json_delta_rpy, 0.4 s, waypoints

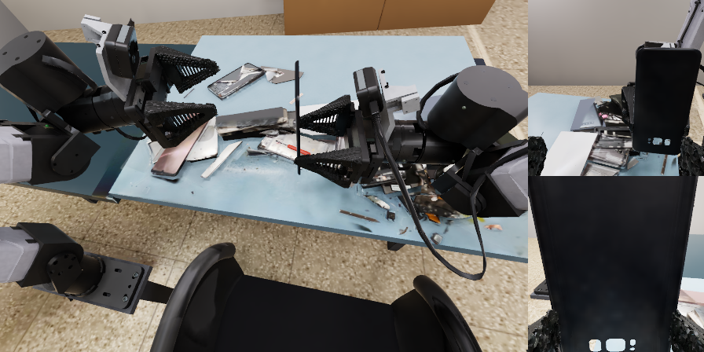R 223 40 177, -13 99 4, 99 13 -1, 68. L 247 172 241, 28 -96 5, -96 -28 -3, 82. Camera 1 17 452, 49 21 -85, 21 -97 -12

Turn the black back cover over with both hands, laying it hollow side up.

{"right": {"position": {"x": 0.7, "y": 7.9, "z": -38.5}, "rotation": {"roll": -24.8, "pitch": -1.8, "yaw": -1.5}, "grip": 0.61}, "left": {"position": {"x": 57.9, "y": 78.0, "z": -67.4}, "rotation": {"roll": 27.0, "pitch": 8.3, "yaw": -1.6}, "grip": 0.87}}
